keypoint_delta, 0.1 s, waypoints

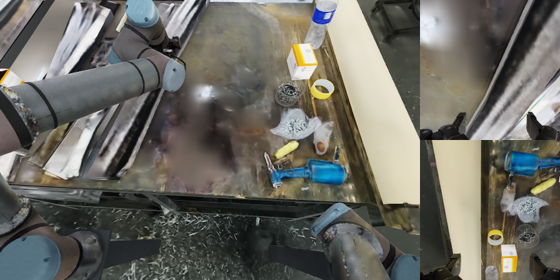R 510 324 277, 4 87 49, -100 2 4, 88. L -198 565 679, -6 84 54, -100 -1 -9, 79. Camera 760, -2 90 44, 100 2 0

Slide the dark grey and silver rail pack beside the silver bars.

L463461442503506499521505482
